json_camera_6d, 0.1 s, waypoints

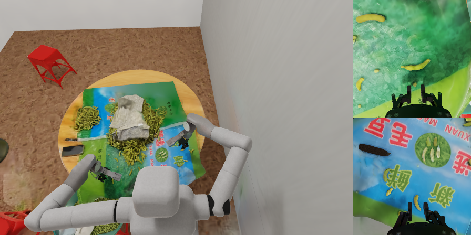R 33 200 1284, -22 63 75, -55 -72 44, 24. L -478 397 1246, -1 52 85, -29 82 -50, 20. Camera 1302, 0 -52 -85
{"right": {"position": [0.033, 0.200, 1.284], "rotation": [-0.808, 0.308, -0.503, -0.545, -0.715, 0.437], "gripper": 0.024}, "left": {"position": [-0.478, 0.397, 1.246], "rotation": [0.956, 0.252, -0.147, -0.292, 0.815, -0.500], "gripper": 0.020}}

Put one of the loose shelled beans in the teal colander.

{"right": {"position": [0.033, 0.200, 1.284], "rotation": [-0.810, 0.307, -0.500, -0.542, -0.718, 0.437], "gripper": 0.024}, "left": {"position": [-0.480, 0.397, 1.251], "rotation": [0.956, 0.255, -0.147, -0.294, 0.814, -0.502], "gripper": 0.020}}
